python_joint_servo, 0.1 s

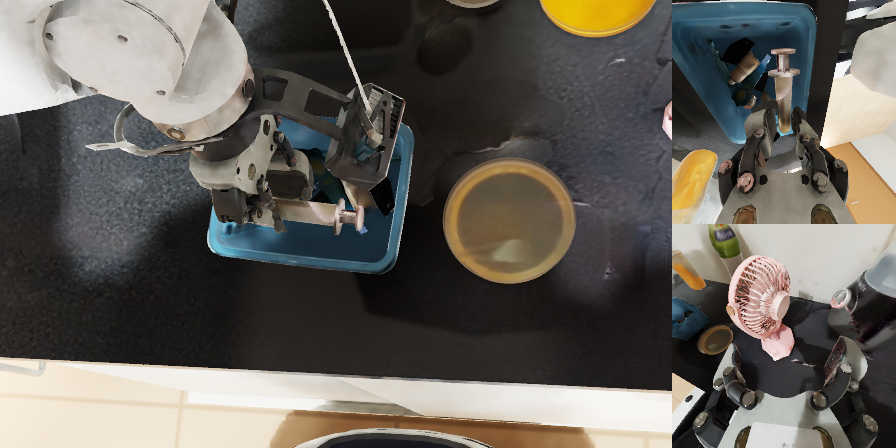R joints -111 -62 147 -118 -17 -43 54, 349 -450 165, 89 36 -28, 37 -93 -4, 120. L joints -25 -78 24 -88 -19 -31 -67, 342 3 89, -21 -5 -98, -97 12 20, 17. Camera 150 -209 699, 27 24 -93, 7 -97 -23
right.servo_j([-1.940, -1.082, 2.564, -2.056, -0.298, -0.756, 0.951])
right.gripper.move(0.120)
left.servo_j([-0.430, -1.360, 0.423, -1.540, -0.330, -0.533, -1.175])
left.gripper.move(0.017)

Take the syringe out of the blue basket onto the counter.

left.servo_j([-0.440, -1.350, 0.405, -1.544, -0.336, -0.537, -1.190])
left.gripper.move(0.010)
